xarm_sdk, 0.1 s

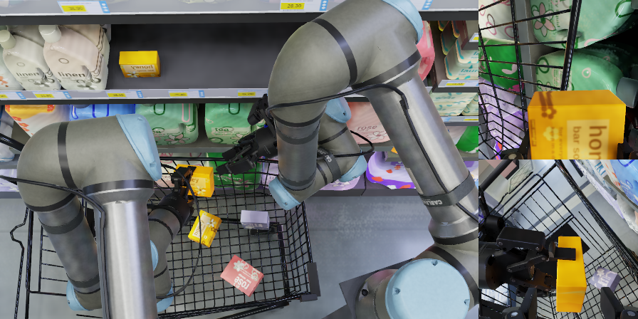R 439 -95 -267, 6 85 -52, 69 -42 -59, 61. L 444 -14 -332, 64 -49 -58, 59 -17 79, 65. Camera 0 -11 920, 34 -10 -93, -31 -95 -2
right.set_servo_cartesian([438.6, -95.4, -266.6, -131.6, -37.7, 24.2])
right.set_gripper_position(596)
left.set_servo_cartesian([443.8, -13.6, -332.4, 126.5, 10.3, 60.1])
left.set_gripper_position(631)

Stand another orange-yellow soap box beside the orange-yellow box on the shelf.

right.set_servo_cartesian([438.5, -95.4, -266.7, -131.6, -37.7, 24.2])
right.set_gripper_position(597)
left.set_servo_cartesian([447.4, -15.8, -319.5, 125.8, 9.9, 60.0])
left.set_gripper_position(248)
